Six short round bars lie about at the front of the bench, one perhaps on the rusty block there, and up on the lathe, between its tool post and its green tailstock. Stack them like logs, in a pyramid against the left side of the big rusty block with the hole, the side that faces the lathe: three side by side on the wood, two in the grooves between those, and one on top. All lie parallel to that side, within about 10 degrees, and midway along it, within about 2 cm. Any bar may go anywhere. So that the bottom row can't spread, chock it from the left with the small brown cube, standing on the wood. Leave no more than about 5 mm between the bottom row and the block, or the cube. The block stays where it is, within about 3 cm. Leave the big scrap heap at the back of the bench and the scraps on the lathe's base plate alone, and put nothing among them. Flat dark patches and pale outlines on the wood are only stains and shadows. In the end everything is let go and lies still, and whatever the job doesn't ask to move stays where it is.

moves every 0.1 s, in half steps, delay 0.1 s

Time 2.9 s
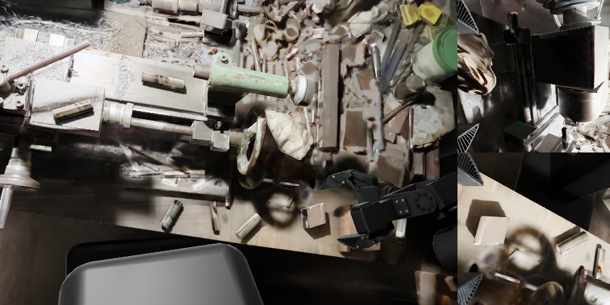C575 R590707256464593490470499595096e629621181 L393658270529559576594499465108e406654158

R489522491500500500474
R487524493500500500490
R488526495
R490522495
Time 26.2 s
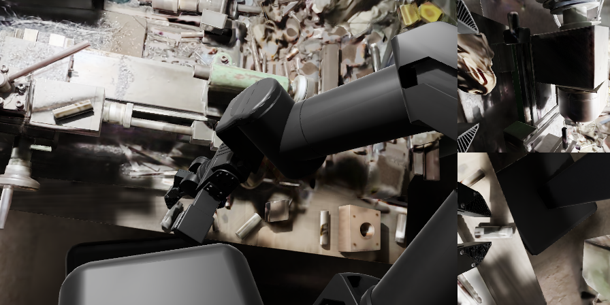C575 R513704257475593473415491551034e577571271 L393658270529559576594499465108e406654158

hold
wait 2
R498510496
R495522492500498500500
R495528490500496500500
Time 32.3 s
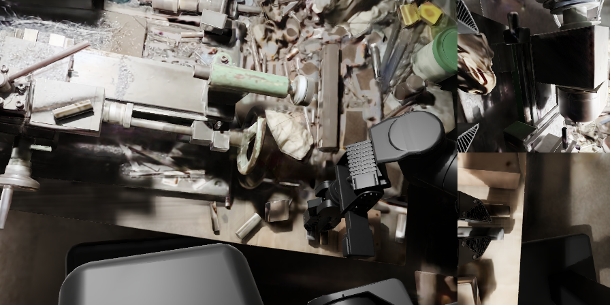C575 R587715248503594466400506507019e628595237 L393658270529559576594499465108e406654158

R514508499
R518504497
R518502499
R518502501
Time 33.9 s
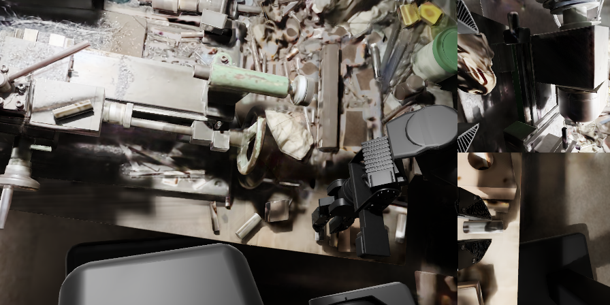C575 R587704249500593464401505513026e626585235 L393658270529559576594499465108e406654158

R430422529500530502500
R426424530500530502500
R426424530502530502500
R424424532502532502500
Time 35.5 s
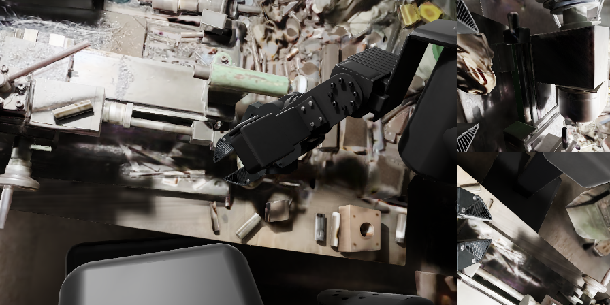C575 R524644271461590480452499588026e595546222 L393658270529559576594499465108e406654158

R486486507
hold
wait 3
R496500506e496500506
R486504523502502496500e488498523
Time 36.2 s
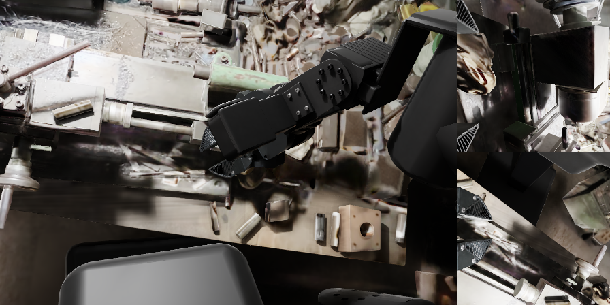C575 R520641273460590483456498590026e590543221 L393658270529559576594499465108e406654158

R469508544503504492500e473498546
R446510558505502492500e463500567
R423512564506502494500e454506584
R400514558e449516592
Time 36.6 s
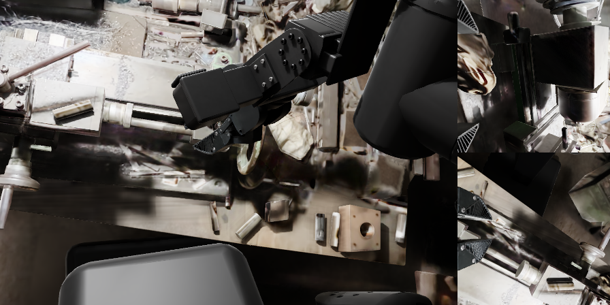C575 R513642283465593487459497591026e585544230 L393658270529559576594499465108e406654158

R383514545500500502500e447524596
R376512529498500506500e449532592
R377510515497500508500e452538584
R388506502493500509500e457538573
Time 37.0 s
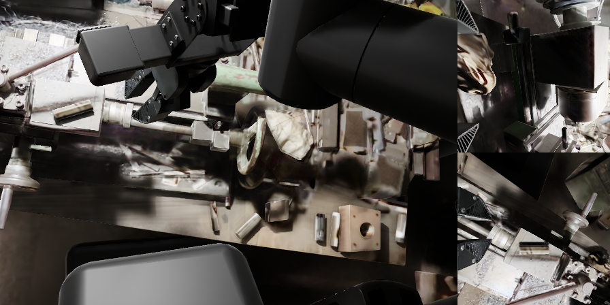C575 R490644292463592488460496592026e575548247 L393658270529559576594499465108e406654158

R411502495493500509500e468534555
R443500494494500506500e480522534
R476500496e491510515
R494500500
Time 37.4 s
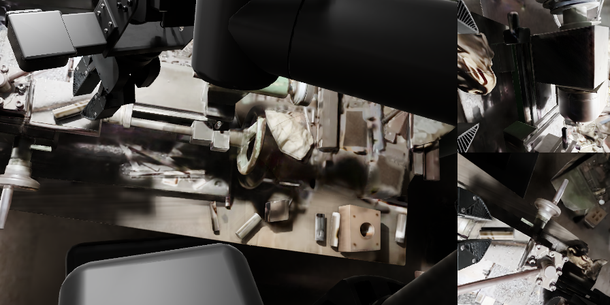C575 R476644292459590485461498592026e569553257 L393658270529559576594499465108e406654158

hold
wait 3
R494512498
R488522497
R484526495
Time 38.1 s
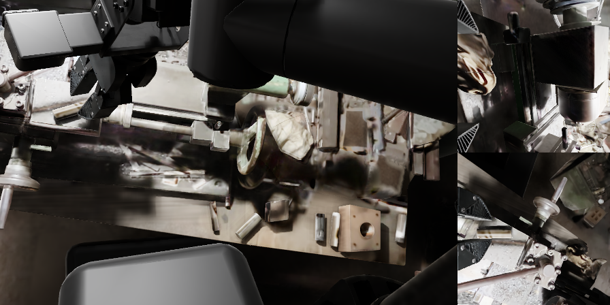C575 R474646292459590485461498592026e568554258 L393658270529559576594499465108e406654158

R486524495
R488524495e500522524
R488526495e502524526
R487520493
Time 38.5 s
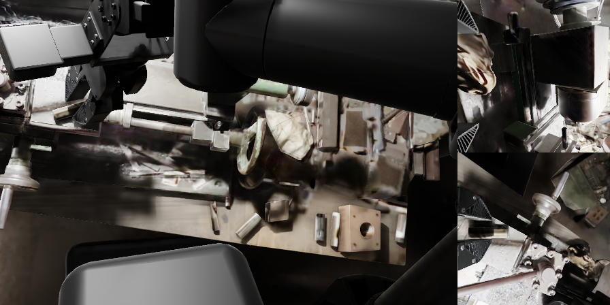C575 R472651291459590485461498592026e567556261 L393658270529559576594499465108e406654158

R492514495
R496512496
R498508498500498500474e505512512
R498502498500498500474e507510510
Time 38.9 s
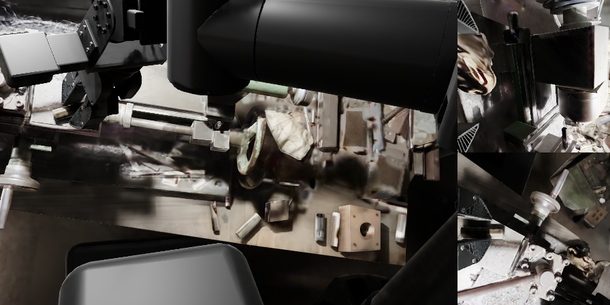C575 R471654290459590485461498592018e566559263 L393658270529559576594499465108e406654158

R498498500500500500482
R498498500500500500485
R498498500500500502485
R498498500500500502485
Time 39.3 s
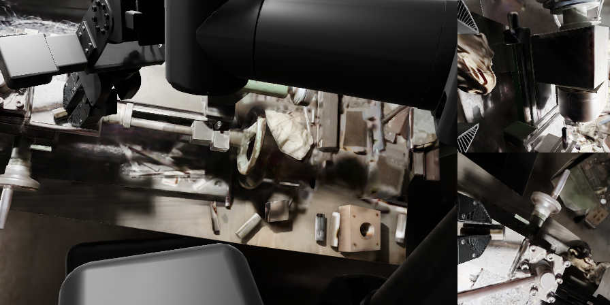C575 R470654290459590484460498592016e567559264 L393658270529559576594499465108e406654158

R508478503
R519460507
R533438508502494500490
R544430503502490500490
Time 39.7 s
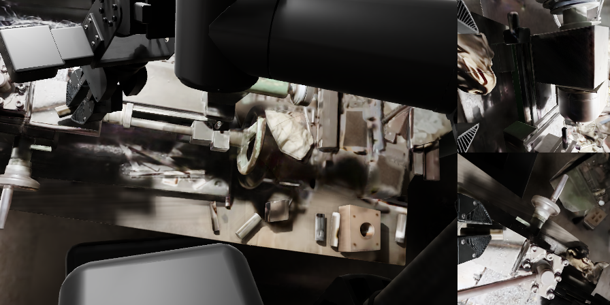C575 R473649290460590483459499591016e570558262 L393658270529559576594499465108e406654158

R552430494504480500490
R559436484504472498490
R535464491502482498490
R512486501
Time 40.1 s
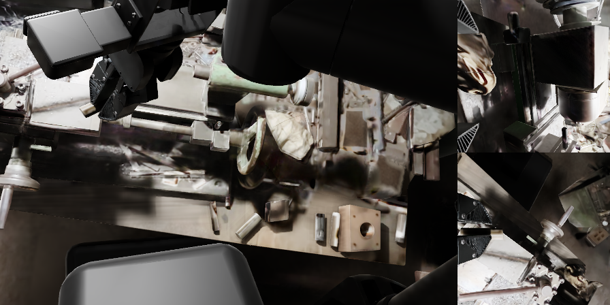C575 R483637288464591479446498584016e578556257 L393658270529559576594499465108e406654158

hold
hold
hold
R508506503502498500490e504498498
R531522510510492495490e509496491
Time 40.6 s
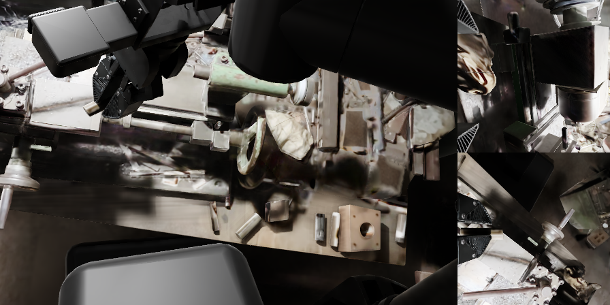C575 R484636288464591479445498583016e579555256 L393658270529559576594499465108e406654158

R561542515517484491490e517492481
R589558511521474486490e524488472
R616570495519466481490e531486464
R636576470514460479490e537486457
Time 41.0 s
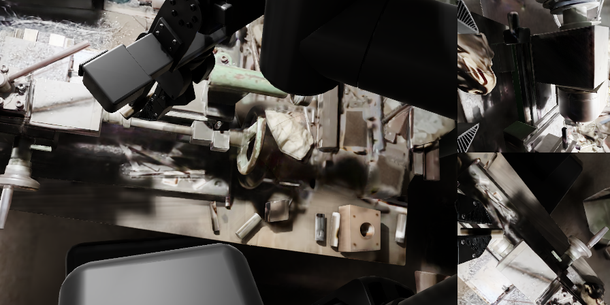C575 R498645290474596485432493573016e583554253 L393658270529559576594499465108e406654158

R648576443506454479490e540486451
R652572414497452482490e542488449
R646562393489454485490e540492451
R631550380485460487490e539494453
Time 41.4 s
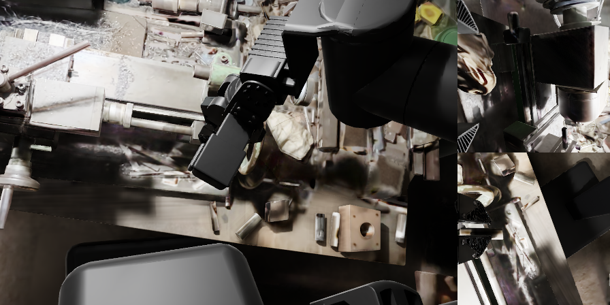C575 R527660277493598483410502544016e590551244 L393658270529559576594499465108e406654158

R606536384483466491490e533498459
R577522404484474495490e524500468
R546512440488484499490e515500481
R518504477496494500490e505500492
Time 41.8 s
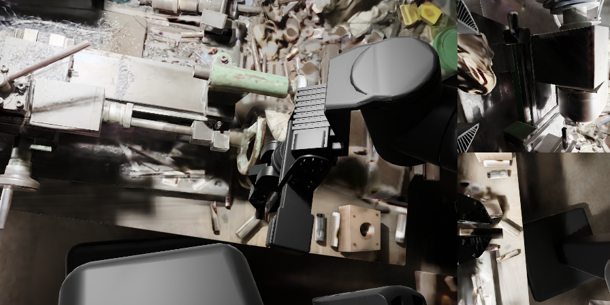C575 R548667255505596471403511520016e596551237 L393658270529559576594499465108e406654158

R504500494
hold
hold
hold
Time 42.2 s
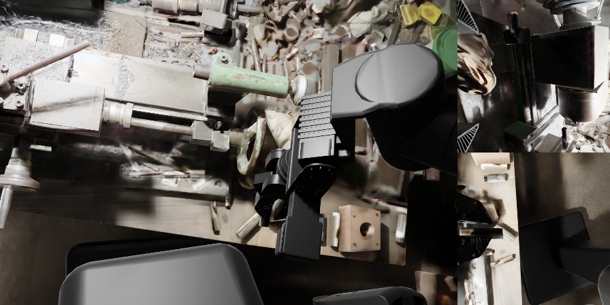C575 R548667254505596471403511520016e596551236 L393658270529559576594499465108e406654158

R502508504e498502506
R511530513500502502490e494506521
R528558524e487510537
R546580525500502500490e480514552
R563596517500500500490e476520560
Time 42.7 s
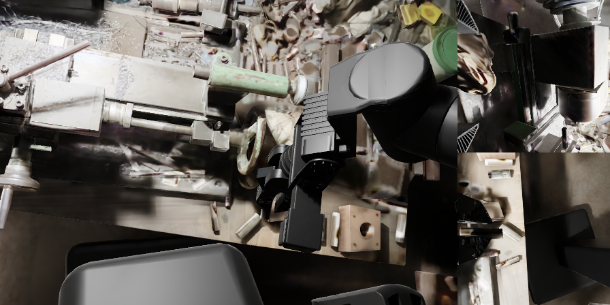C575 R551675259503596473402509520016e595552241 L393658270529559576594499465108e406654158

R579604506498496500490e475526566
R589604489494494500490e473534570
R594594475490490501490e473538568
R594578463488488499490e475540562
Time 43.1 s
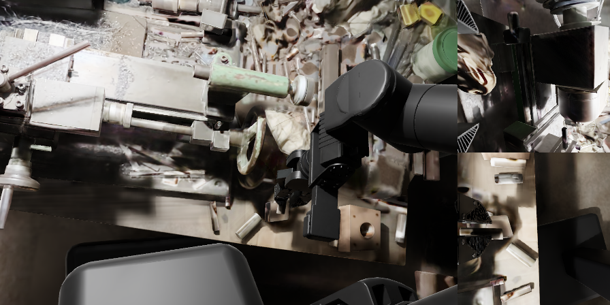C575 R566695260502596473401506516016e590557253 L393658270529559576594499465108e406654158

R583560456486490499490e478538552
R565542459488492501490e483532541
R542524471492494501490e488520525
R519510487e495510512
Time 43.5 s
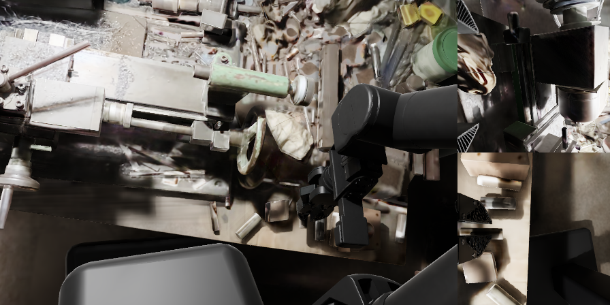C575 R581706253503594466400506507016e586564262 L393658270529559576594499465108e406654158

R506504498
hold
hold
hold
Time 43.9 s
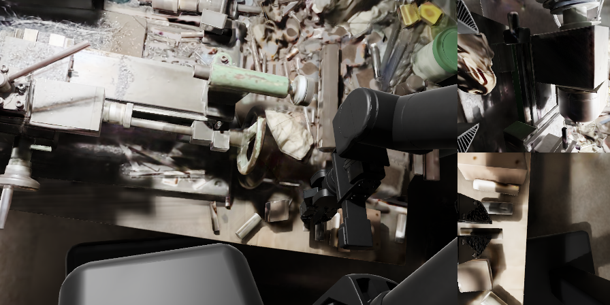C575 R582707252503594466400506507016e586565263 L393658270529559576594499465108e406654158

R505508492
R509516483
R508520475
R508520477
R505524486
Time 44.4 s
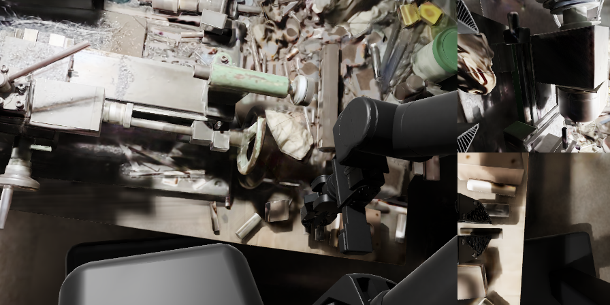C575 R583710250503594466400506507016e587566264 L393658270529559576594499465108e406654158

R503528492
R506524496
R510518497
R512512497
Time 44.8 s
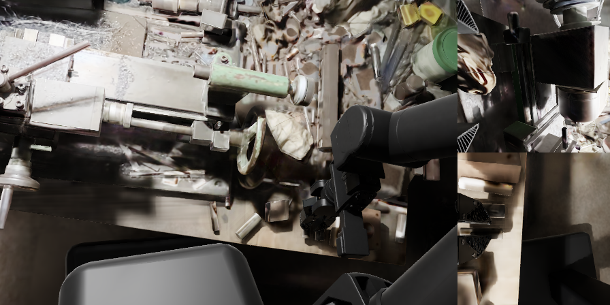C575 R585715249503594466400506507016e589570266 L393658270529559576594499465108e406654158

R516508497
R518504497
R518502497
R510500497498500498514
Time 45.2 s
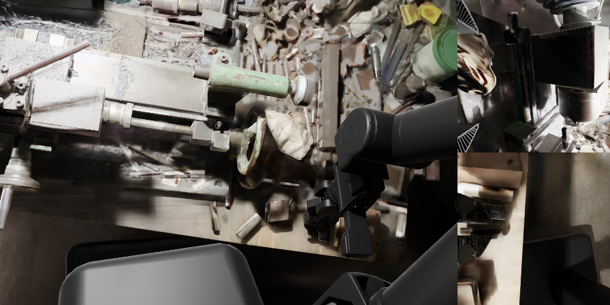C575 R587716249503594466400506507016e590572266 L393658270529559576594499465108e406654158

R504500498498500498508
R500500498500500500506
hold
hold
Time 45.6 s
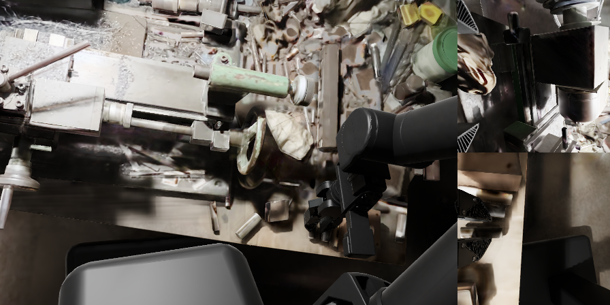C575 R588716248504594465400506507023e590571266 L393658270529559576594499465108e406654158

hold
R499480508
R497460516
R486440527502506500539
R474432532502510500539
